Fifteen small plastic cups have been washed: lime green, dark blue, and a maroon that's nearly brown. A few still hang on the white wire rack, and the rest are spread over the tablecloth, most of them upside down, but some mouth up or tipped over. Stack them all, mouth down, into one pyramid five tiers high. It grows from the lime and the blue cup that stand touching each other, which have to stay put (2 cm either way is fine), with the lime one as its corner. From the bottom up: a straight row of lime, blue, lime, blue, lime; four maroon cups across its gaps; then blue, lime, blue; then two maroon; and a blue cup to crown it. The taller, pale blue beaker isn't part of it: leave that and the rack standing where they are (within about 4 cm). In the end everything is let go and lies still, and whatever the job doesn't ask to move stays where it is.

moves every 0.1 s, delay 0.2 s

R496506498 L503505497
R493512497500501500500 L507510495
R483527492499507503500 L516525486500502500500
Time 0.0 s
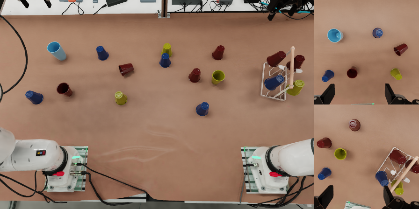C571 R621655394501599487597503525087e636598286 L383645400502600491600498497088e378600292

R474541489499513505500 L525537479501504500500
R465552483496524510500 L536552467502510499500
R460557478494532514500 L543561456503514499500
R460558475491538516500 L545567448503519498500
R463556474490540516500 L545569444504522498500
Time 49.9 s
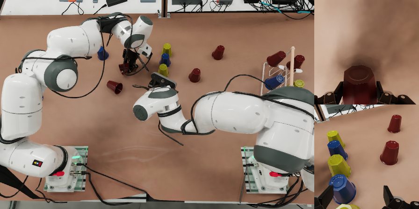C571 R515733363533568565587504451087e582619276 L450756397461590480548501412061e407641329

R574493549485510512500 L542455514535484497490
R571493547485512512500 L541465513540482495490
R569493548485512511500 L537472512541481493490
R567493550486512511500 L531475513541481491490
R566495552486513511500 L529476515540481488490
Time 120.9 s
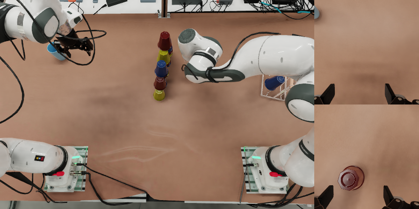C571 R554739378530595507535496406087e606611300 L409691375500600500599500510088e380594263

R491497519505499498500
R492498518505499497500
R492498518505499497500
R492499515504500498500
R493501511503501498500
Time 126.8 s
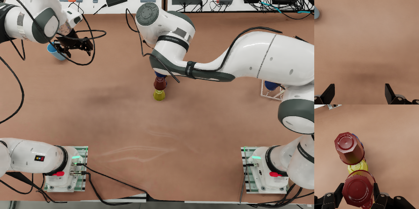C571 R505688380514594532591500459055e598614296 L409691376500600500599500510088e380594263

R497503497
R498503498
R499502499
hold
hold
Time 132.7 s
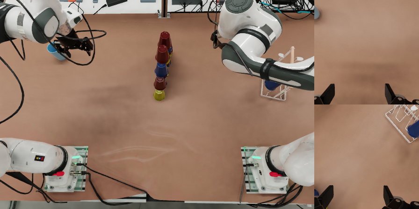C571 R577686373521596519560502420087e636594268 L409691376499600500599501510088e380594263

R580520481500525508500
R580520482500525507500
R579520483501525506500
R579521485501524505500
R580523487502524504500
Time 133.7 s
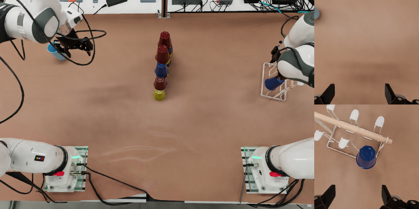C571 R642707363520598504509502400082e649595251 L409691376499600500599501510088e380594263

R520526501502504500500
R510516505
R506508508
R505503509
R506500509
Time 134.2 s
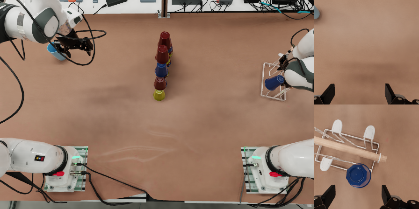C571 R652717359519598504502504400082e649595251 L409691376499600500599501510088e380594263

R506499509
R506499508
R504499507
R503498506
R501499505
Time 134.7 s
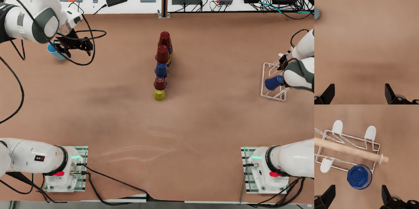C571 R653718360519598505502505400082e648595252 L409691376499600500599501510088e380594263

R501499503
hold
hold
R499499498
R499499498
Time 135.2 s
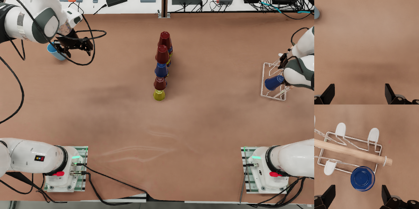C571 R654718362520598505501505400082e648595255 L409691376499600500599501510088e380594263

R499499498
R499499498
R499499498
R499499498
R499499498
R500507498
R502515498
R505530498
R507544498501500502500
R508545499
R507540499
R505526499
R503514500
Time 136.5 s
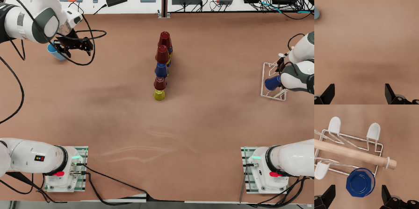C571 R655727362520598505501505400082e647594260 L409691376499600500599501510088e380594263

R502507500
R502503501
R502502501
R502503501
R502503500
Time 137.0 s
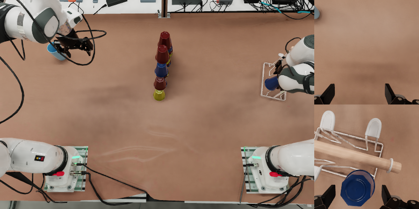C571 R656731362519598504501504400082e646594264 L409691376499600500599501510088e380594263

R501503499
R500503498
R500502498
hold
hold
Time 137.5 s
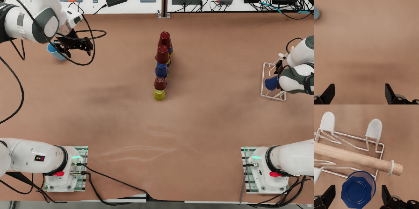C571 R656732362519598505501505400082e646594264 L409691376499600500599501510088e380594263

hold
hold
R500500501500500500460
R500500501500500500460
R500500500500500500460
R500500500500500500460
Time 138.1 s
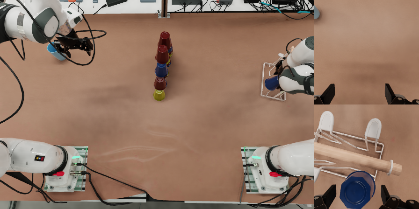C571 R656732362519598505501505400072e646594264 L409691376499600500599501510088e380594263

R500500500500500500460
R500500500500500500460
R500496500500500500460
R500492500
R501485500
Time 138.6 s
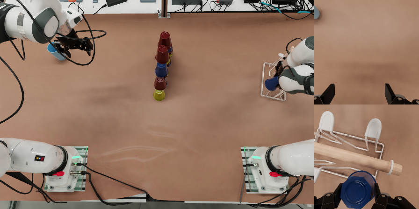C571 R656732362519598505501505400057e646594264 L409691376499600500599501510088e380594263

R501478500
R502465499
R502454499
R501437498
R499425496
R483417497500498502490
R467415499500496504490
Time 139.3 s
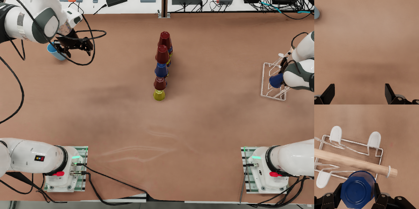C571 R659722363521598505500505400057e647595258 L409691376499600500599501510088e380594263

R441427504499490505490
R421441508499484505490
R410455510498476506490
R407464511497471506490
R409467511496467505490
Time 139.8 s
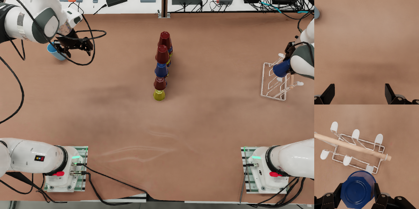C571 R646697366521597509508507401057e649596246 L409691376499600500599501510088e380594263

R411469512496465505490
R411471514496464504490
R410474515496464503490
R409475516496464502490
R408475516497463501490
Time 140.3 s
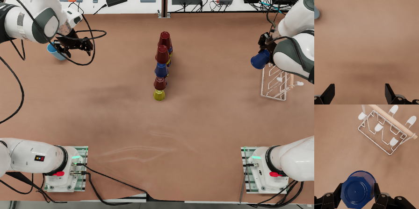C571 R616686371513598517547509412057e649596250 L409691376499600500599501510088e380594263

R407475516497463501490
R407475516498463501490
R406474516499463501490
R406474516499463500490
R405474516500463500490
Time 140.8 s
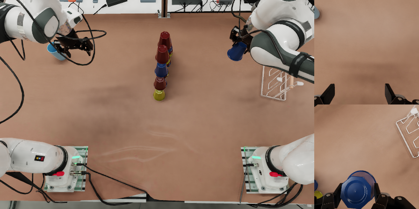C571 R586678377506597522581508442057e643594260 L409691376499600500599501510088e380594263

R404474516501463499490
R404475516501464499490
R403475516502464499490
R403477516502464498490
R402478516503464498490
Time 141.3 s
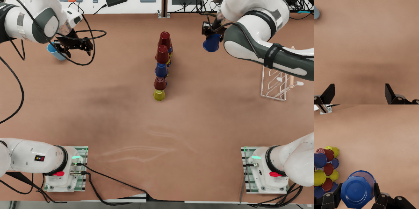C571 R556670384499596529598506483057e633595272 L409691376499600500599501510088e380594263

R400482516503466497490
R399485516503469497490
R407495515502477497490
R417505514501483497490
R441511510500489497490
